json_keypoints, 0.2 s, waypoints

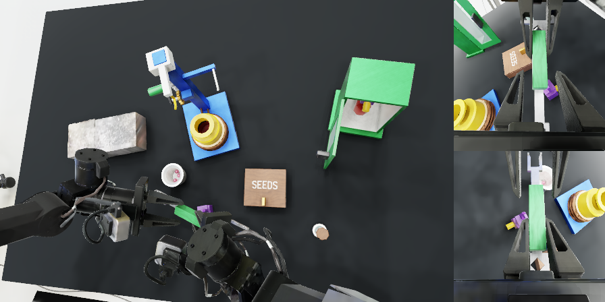R 266 5 129, 44 63 -64, 90 -24 37, 18. L 280 51 128, -11 -93 -34, -89 24 -38, 36. Camera 302 -190 703, 17 24 -96, 5 -97 -23
{"right": {"points": [214.1, -70.6, 205.2, 249.4, 10.1, 121.5, 283.3, 0.9, 135.6]}, "left": {"points": [292.6, 162.7, 169.1, 254.5, 57.7, 117.1, 304.8, 44.0, 138.3]}}

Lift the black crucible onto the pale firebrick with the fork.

{"right": {"points": [214.4, -70.3, 205.5, 257.9, 8.5, 125.5, 275.8, 3.6, 132.9]}, "left": {"points": [290.9, 156.4, 166.3, 252.4, 51.6, 113.7, 303.8, 37.7, 135.3]}}
